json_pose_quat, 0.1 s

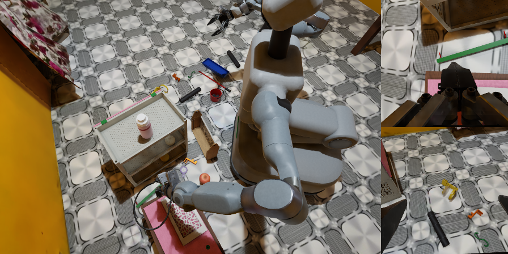R 302 -449 534, 77 31 -57, 39 -92 2, 101. L 418 477 312, 55 -17 -81, -69 -64 -34, 0. Camera 208 707 1366, 9 -49 -87, -98 -18 0
{"right": {"position": [0.302, -0.449, 0.534], "rotation": [0.081, -0.867, -0.179, -0.459], "gripper": 0.101}, "left": {"position": [0.418, 0.477, 0.312], "rotation": [0.049, -0.853, 0.424, -0.301], "gripper": 0.000}}

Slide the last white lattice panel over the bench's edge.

{"left": {"position": [0.365, 0.571, 0.246], "rotation": [0.053, -0.883, 0.416, -0.209]}}
